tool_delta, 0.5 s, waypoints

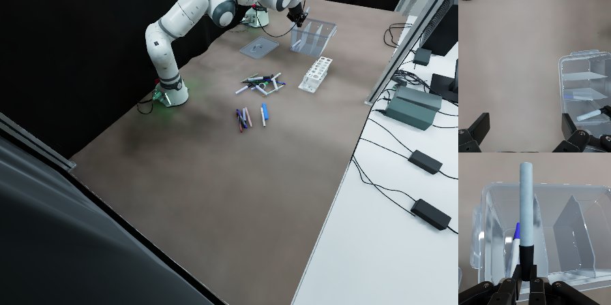R 418 679 1435, 43 86 27, 76 -19 -62, 14. L 670 384 1560, 3 100 6, -61 7 -79, 88. Camera 862, -5 83 55, 100 6 0

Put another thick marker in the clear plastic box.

R507497498500501498486
